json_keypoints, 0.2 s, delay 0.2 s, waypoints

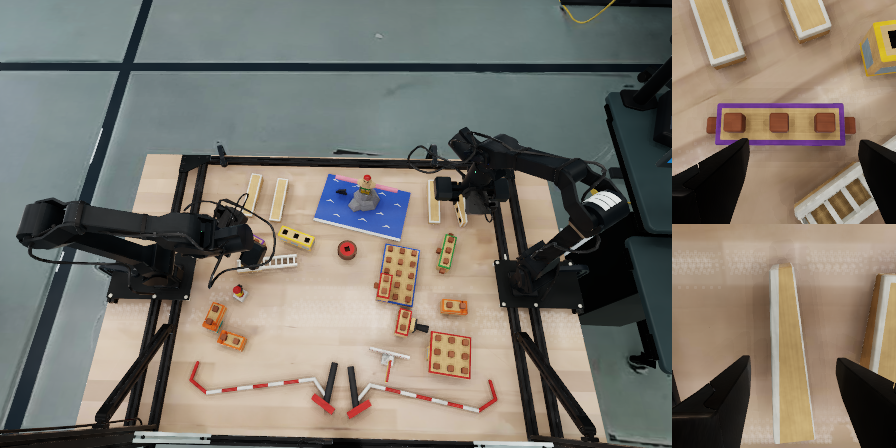R 222 -319 59, 1 1 -100, 0 100 1, 44. L 86 266 79, 44 -23 -87, -47 -88 0, 59. Camera -307 13 1034, 42 1 -91, 2 -100 0
{"right": {"points": [221.0, -319.6, 179.0, 222.4, -351.0, 58.8, 222.4, -287.0, 59.2]}, "left": {"points": [33.8, 294.0, 182.9, 67.4, 231.5, 78.3, 104.9, 301.3, 78.7]}}

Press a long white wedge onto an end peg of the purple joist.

{"right": {"points": [222.4, -321.9, 163.4, 222.3, -353.1, 43.2, 223.0, -289.4, 43.5]}, "left": {"points": [41.4, 289.2, 172.3, 74.8, 227.3, 67.3, 111.5, 297.5, 67.5]}}
